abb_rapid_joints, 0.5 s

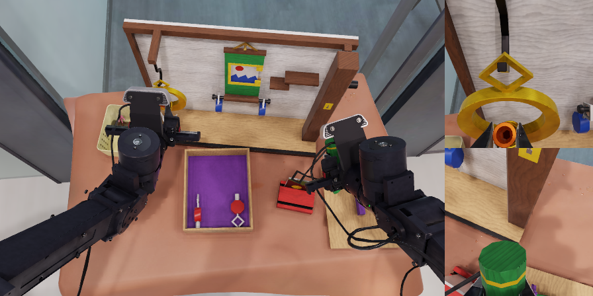R joints 15 77 44 -11 3 -3, 361 -219 151, 66 13 -74, 26 -96 7, 26. L joints -29 103 52 33 -22 -7, 468 108 179, 93 -11 -35, -12 -99 0, 16. Camera 126 -3 813, 37 0 -93, -3 -100 -1
T_ROB_R: MoveAbsJ [15.1,77.2,43.6,-10.8,2.6,-3.2], vmax, fine, tool0;
T_ROB_R: g_MoveTo 26.1;
T_ROB_L: MoveAbsJ [-29.4,102.9,51.8,32.9,-22.1,-6.7], vmax, fine, tool0;
T_ROB_L: g_MoveTo 15.7;

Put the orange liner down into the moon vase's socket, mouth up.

T_ROB_R: g_MoveTo 0.0;
T_ROB_L: MoveAbsJ [-28.9,105.5,51.9,35.6,-20.9,-6.4], vmax, fine, tool0;
T_ROB_L: g_MoveTo 0.0;
